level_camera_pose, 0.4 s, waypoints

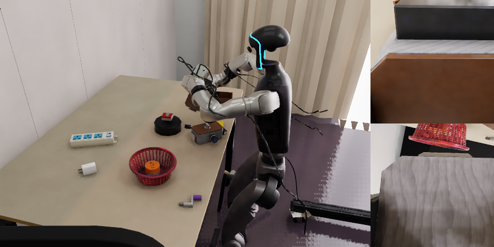R 47 629 1231, -50 27 -82, 86 21 -46, 74. L 69 560 1241, 33 50 80, 86 19 -47, 74. Camera 756, 0 51 86, 100 0 0
R512657558450527418586521454074 L517640560533550580586519453074

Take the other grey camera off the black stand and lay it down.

R511657558449526418586522454082 L517640560533550580586519453033
